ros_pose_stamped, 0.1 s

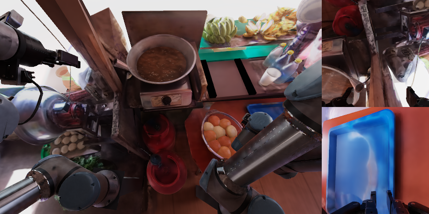R 370 -513 74, 20 -57 -80, -26 76 -60, 20. L 374 371 513, 49 1 -87, -1 100 1, 87. Camera 73 2 843, 45 9 -89, 11 -99 -5
right_pose: {position: {x: 0.3700, y: -0.5128, z: 0.0741}, orientation: {x: -0.156, y: 0.936, z: -0.312, w: 0.053}}
right_gripper: {position: 0.0203}
left_pose: {position: {x: 0.3742, y: 0.3712, z: 0.5133}, orientation: {x: -0.002, y: 0.967, z: 0.005, w: 0.256}}
left_gripper: {position: 0.0874}

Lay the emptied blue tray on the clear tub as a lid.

right_pose: {position: {x: 0.3696, y: -0.5110, z: 0.0686}, orientation: {x: -0.157, y: 0.936, z: -0.311, w: 0.052}}
right_gripper: {position: 0.0206}
left_gripper: {position: 0.0876}
